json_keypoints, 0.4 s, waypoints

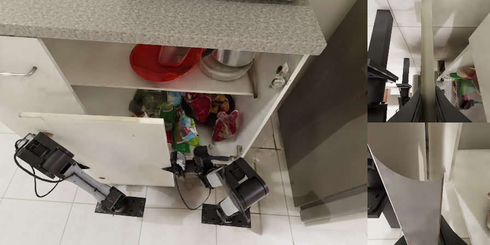R 159 52 144, -4 98 -21, 100 4 -1, 13. L 142 408 106, 4 -71 -70, 100 5 0, 12. Camera -129 -43 1022, 51 3 -86, 9 -100 2
{"right": {"points": [163.8, -65.1, 168.3, 142.6, 51.6, 143.7, 175.3, 52.9, 143.3]}, "left": {"points": [137.5, 493.0, 190.6, 158.2, 408.4, 106.4, 125.8, 406.7, 106.4]}}

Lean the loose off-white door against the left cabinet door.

{"right": {"points": [166.6, -61.7, 173.1, 150.6, 55.7, 151.7, 170.6, 56.7, 151.4]}, "left": {"points": [137.8, 493.9, 187.7, 171.7, 411.0, 102.4, 112.0, 408.1, 102.4]}}
